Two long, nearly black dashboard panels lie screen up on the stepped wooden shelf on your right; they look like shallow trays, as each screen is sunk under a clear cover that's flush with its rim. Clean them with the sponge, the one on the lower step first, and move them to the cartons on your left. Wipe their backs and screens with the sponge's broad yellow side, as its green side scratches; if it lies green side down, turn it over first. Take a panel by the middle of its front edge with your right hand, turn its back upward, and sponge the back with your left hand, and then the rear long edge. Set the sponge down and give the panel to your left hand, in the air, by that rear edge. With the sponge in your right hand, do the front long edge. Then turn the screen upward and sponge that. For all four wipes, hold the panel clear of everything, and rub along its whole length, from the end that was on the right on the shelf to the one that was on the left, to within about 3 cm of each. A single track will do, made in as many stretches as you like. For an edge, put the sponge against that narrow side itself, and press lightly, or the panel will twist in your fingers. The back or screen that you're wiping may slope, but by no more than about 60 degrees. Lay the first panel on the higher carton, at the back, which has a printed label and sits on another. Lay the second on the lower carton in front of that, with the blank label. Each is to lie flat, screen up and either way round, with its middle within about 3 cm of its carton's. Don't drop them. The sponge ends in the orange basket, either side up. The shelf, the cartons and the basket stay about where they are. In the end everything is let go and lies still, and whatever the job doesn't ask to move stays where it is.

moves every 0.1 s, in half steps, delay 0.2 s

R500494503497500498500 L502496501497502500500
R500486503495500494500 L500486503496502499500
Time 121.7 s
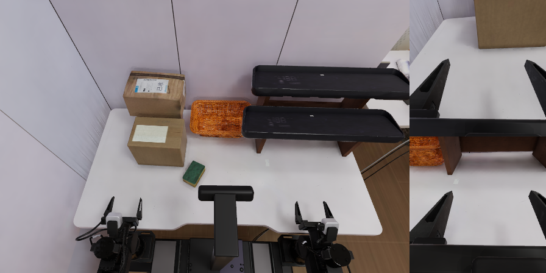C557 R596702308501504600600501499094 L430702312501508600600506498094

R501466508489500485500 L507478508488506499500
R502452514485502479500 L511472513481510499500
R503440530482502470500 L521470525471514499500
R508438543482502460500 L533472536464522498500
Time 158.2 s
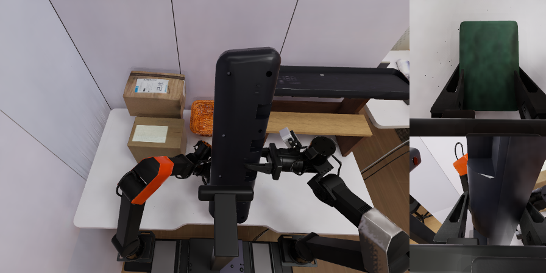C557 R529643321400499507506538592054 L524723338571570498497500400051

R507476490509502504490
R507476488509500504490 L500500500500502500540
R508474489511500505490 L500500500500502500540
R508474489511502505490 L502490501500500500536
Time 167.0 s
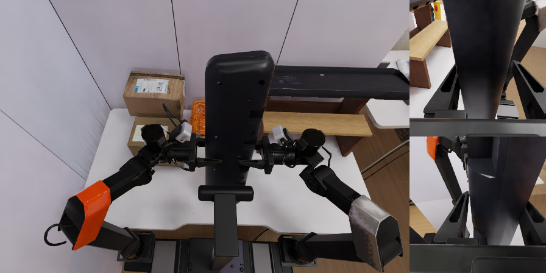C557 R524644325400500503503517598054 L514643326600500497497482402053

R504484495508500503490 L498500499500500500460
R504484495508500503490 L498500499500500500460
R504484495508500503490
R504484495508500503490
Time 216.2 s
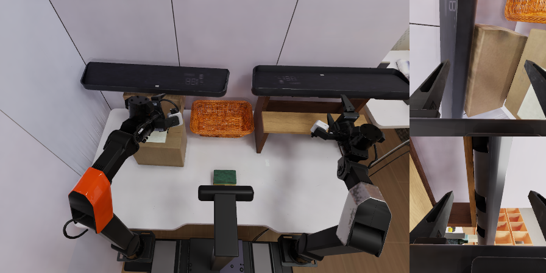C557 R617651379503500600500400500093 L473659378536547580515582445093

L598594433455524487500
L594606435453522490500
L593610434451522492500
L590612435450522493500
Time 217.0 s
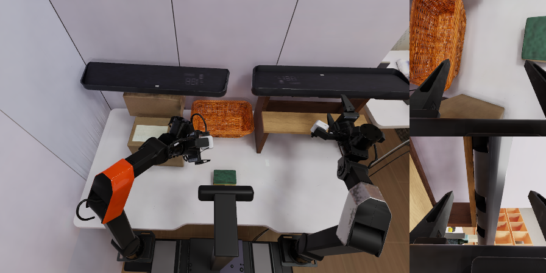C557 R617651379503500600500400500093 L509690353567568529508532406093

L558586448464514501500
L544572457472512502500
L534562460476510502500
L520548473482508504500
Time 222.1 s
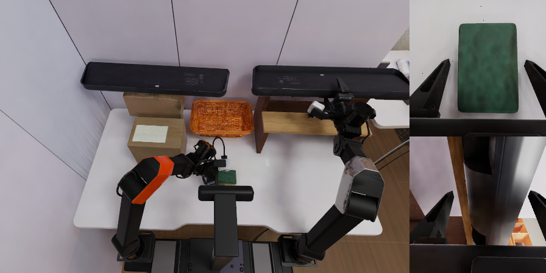C557 R619651399504499600500400499093 L524724339571571498497500400093

R497504500500500500460 L500502500499500502460
R497504500497500500460 L500502500499500502460
R497500500500500500460 L498502499499500502460
R497498500500500500460 L498502499499500502460
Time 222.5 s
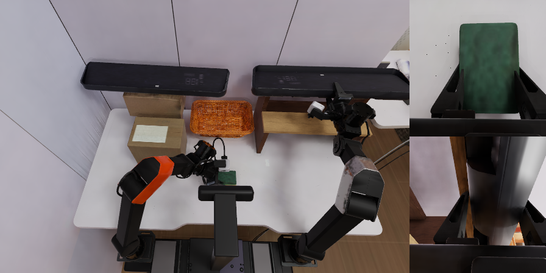C557 R619651399504500600500400500054 L524724338570571497496500400051

R497496500500500500460 L499502502500500500460
R496490499503500500490
R497490498
R496490499 L500500500
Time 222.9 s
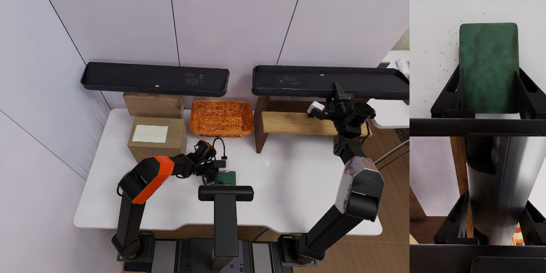C557 R619651399504500600500400500054 L524724338570571497496499400051

R496490499
R497490498
R496490499
R496490499
R497490498
R497490498
R496490499
R496490499
R496490499
R496490499
R497490498
R497490498
R497492500
R497490498
R497490498
R497490498
R498490499
R498490499
R497492500
R497490498
R497490498
R498492499
R497492500
R497492500
R498492499
R497490498
R498490499
R498492499
R498492499
R497490498
R497490498
R498492499
R497492500
R497492500
R497490498
R497490498
R497490498
R497492500
R497492500
R497492500
R498492499
R497490498
R498492499
R497494500
R497494500
R497492500
R497492500
R498492499
R498492499
R497492500
R498492499
R498492499
R498492499
R497492500
R497492500
R498492499
R498492499
R498492499
R498470496507500498490 L500492500
R496450492510500497490 L500482500
R497442478510498497490 L500464500
R495434459511498498490 L502446501
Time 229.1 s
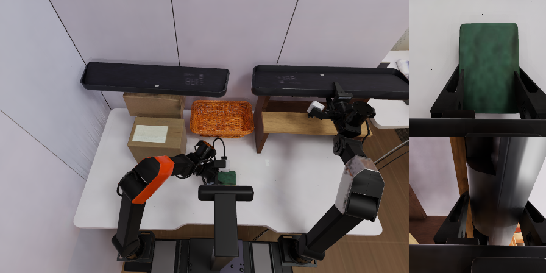C557 R619651400504502600500400502054 L524724338569572496496499400051

R494430436512500497490 L503438502
R493424421514500498490 L503442502
R494418416516502499490 L503452500
R494414416516504499490 L502458497505500496490
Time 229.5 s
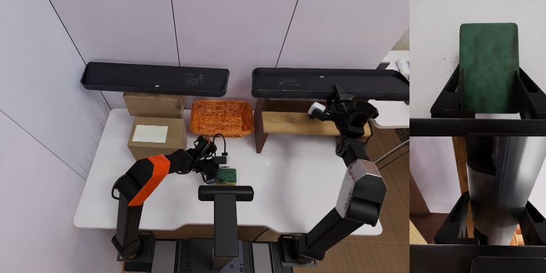C557 R618650393503506600502400506054 L524714338569572496496499400051

R493404418514508505490 L501468488509500494490
R491396417510512510490 L502474484513502492490
R487390413509514514490 L499474477514502491490
R480386409510514517490 L496474475515502489490
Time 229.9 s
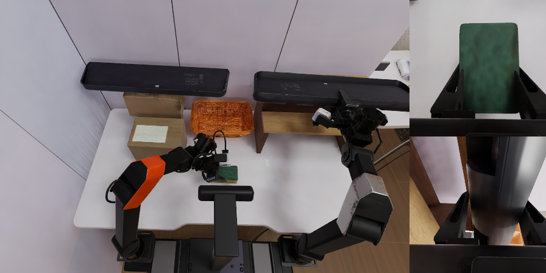C557 R618648383508515599510401514054 L524709337572570499496504400051

R474390407510512520490 L496472472518504489490
R470398409511512523490 L496470472518502489490
R467414414507510528490 L495468469519502487490
R464428417504510532490 L496468468521504485490
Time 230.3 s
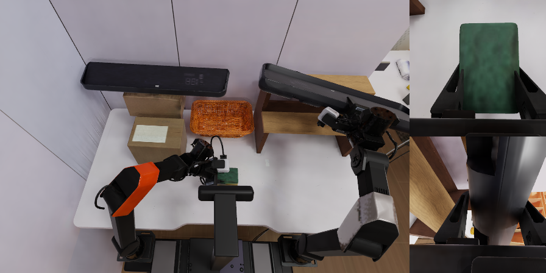C557 R616643370515528595531408522054 L524706333576565506495515401051

R456442425502506538490 L494468464522504484490
R450450433502504541490 L493466462523504485490
R441456449501500546490 L491466461523504485490
R434462462500496547490 L492464464523504482490
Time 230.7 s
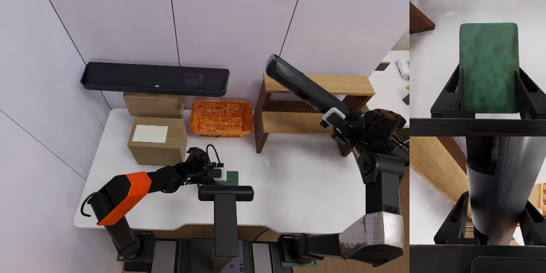C557 R609643357512545588559426530054 L523701327582556513496529404051

R430468481501492550490 L490468463522504484490
R429480495498492550490 L489470465521502485490
R426486503495490551490 L489470465519504484490
R422484505495486551490 L489470465520504483490
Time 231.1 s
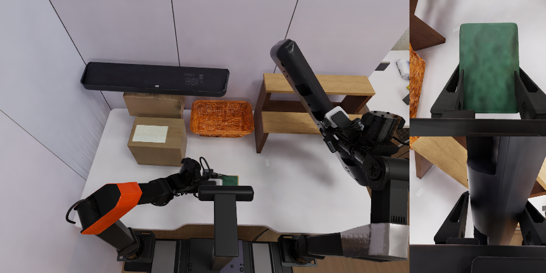C557 R595644351492555583582456537054 L522696321587545520498543410051

R419480510495486551490 L488472466520502483490
R417478511495486551490 L489474465519504484490
R415478515493484550490 L489474465518504486490
R415474517493482550490 L488474466518504486490
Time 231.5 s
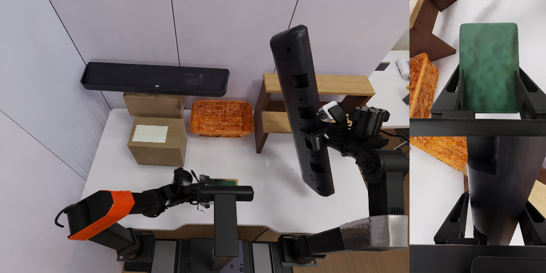C557 R579646351465557574589495545054 L520691315592533523502555416051

R417472521492482551490 L486472465519504484490
R416472523491482550490 L485474467519504484490
R419474523489482546490 L485476467516504485490
R421472519489482546490 L485478467516502485490
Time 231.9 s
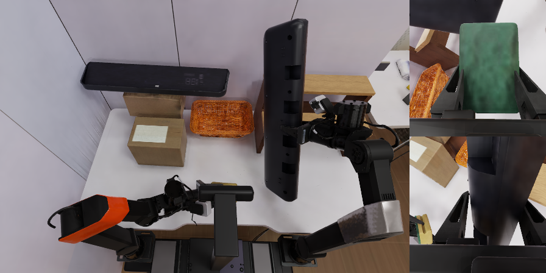C557 R562645354440550562580534550054 L518686309595520525506565424051

R433470518490484540490 L487480471514502488490
R442468515494484535490 L488484472513504489490
R453468510499486529490 L490484480510504490490
R462468507501488523490 L490488483508502493490
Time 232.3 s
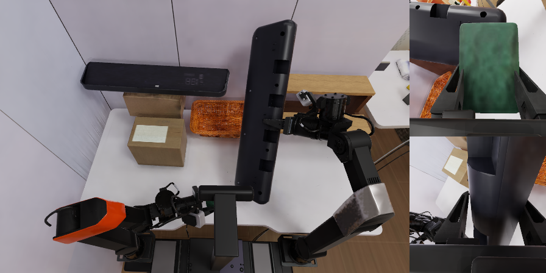C557 R549645357422540549562562548054 L516682304596509525512571431051

R476468502505490516490 L494492488505500496490
R483466500508492513490 L495494489504502495490
R492466497511494508490 L496496495
R495466494514496505490
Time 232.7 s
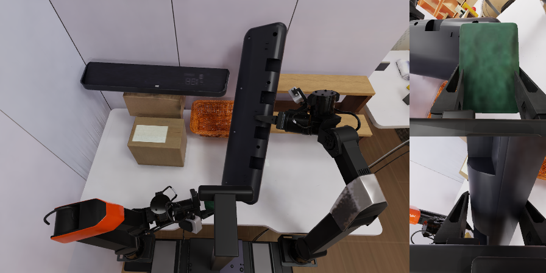C557 R543645359417535543553571546054 L514680302597504525514573434051

R498466493514496505490
R499466492514496505490
R500466493514496505490
R500466493514498505490
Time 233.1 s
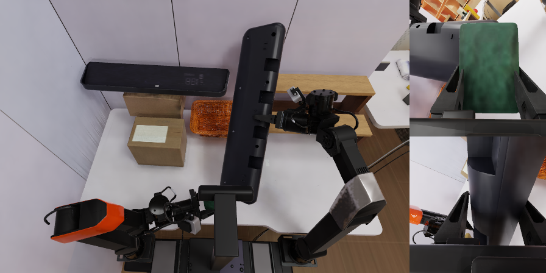C557 R543645359416534542552572546054 L514680302597503525514574434051

R500466493514498505490
R500464493515498503490
R500464493515498503490
R500462493514498505490
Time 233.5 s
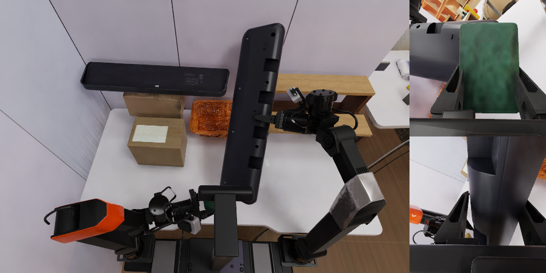C557 R543645360416534542553572545054 L514680302597504525514574434051

R499464492514496505490
R499464492514496505490
R499464492514496505490
R499466492514496505490
R500466493514496505490
R498462489515496506490 L508506503498498503490
R495460486516494505490 L515512506
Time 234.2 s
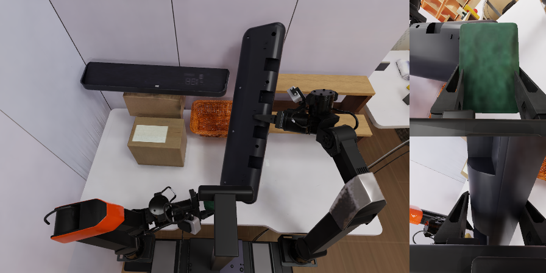C557 R543645359416534542552572546054 L514680302597504525514574434051

R490456483518492506490 L525518511496498505490
R488452479520492507490 L530524517498496506490
R490454480520492507490 L525518523495496504490
R493458482518492506490 L522514528490496503490
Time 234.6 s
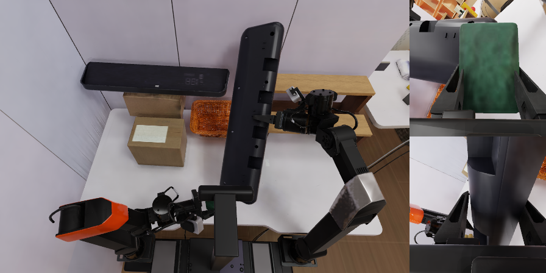C557 R541644359415533541551571548054 L517683303597506525513574433051

R493458480518492506490 L513500529486496502490
R491460481516492505490 L506490526483496503490
R490462480516492505490 L503478527482496504490
R488464479514492505490 L498468530480496503490
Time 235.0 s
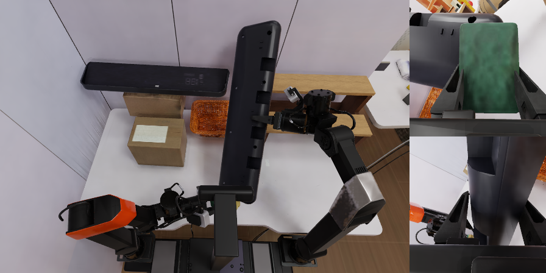C557 R540644359414532540550569552054 L520685306596511525511568427051

R482470477512488507490 L497456545484488495490
R478474476512486507490 L496452556489480492490
R476476475511486505490 L495452561493478490490
R477476478514486505490 L494452562494478488490
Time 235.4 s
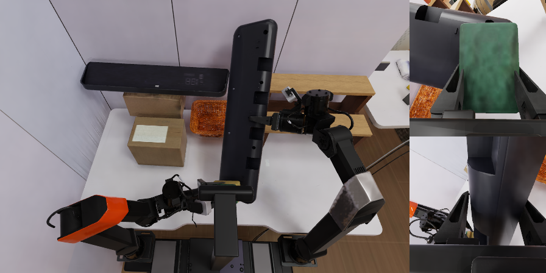C557 R538644358413532538548568555054 L520678313595514528515558420051

R477474481512486507490 L492450566494478488490
R479476482511488505490 L492450566494478491490
R479474485510488507490 L489448566494480491490
R479474485510488507490 L486448567493480490490
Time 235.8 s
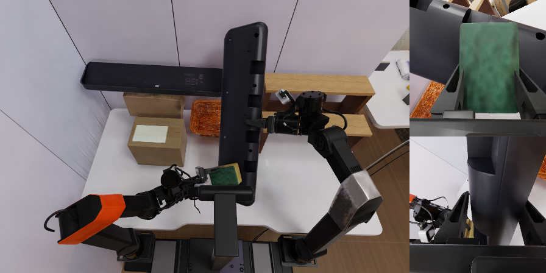C557 R534646356411532533546567558054 L520669323592509539529553420051

R481474486510490507490 L486450567491482491490
R480474483510490507490 L486450564493482492490
R480472480510488507490 L484452563493482492490
R480472480510488507490 L482454561493482492490
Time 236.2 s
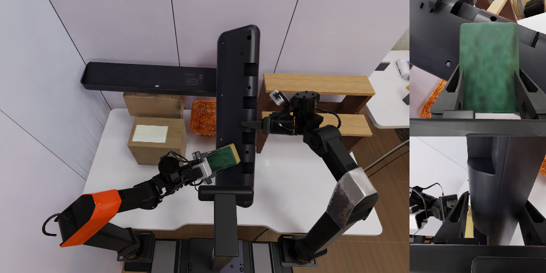C557 R530648355410532529543568559054 L517659335587505548541547422051

R478474479510488507490 L481456560493482492490
R477474478511488505490 L477458558493482492490
R477474478511488505490 L475460558493482492490
R478476476511488505490 L473460557493482492490
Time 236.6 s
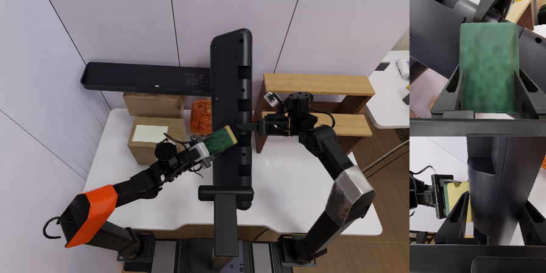C557 R527649353409533524541569560054 L514650345582502557551541424051

R476476475510488507490 L470460558494482491490
R474476471510486507490 L466454560497482490490
R470480466506484505490 L464454560497482490490
R477478473508486506490 L466464557493482492490
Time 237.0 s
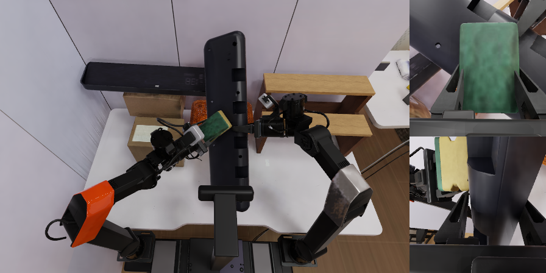C557 R522651351408534520539569561054 L508641354576500565561535428051

R479476477510488507490 L466466557493484492490
R479476477512488507490 L463466557494484491490
R478476476512488507490 L459466556494484491490
R477478478510488507490 L460470555494484491490
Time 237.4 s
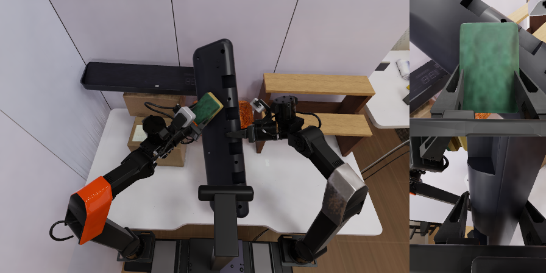C557 R518654348408536514536569562054 L501632365568498573571527435051

R478478479510488507490 L457468555494482491490
R479478477510488507490 L455470554494484491490
R479478477511488505490 L454470553494484491490
R479478477511488505490 L453472555493484490490
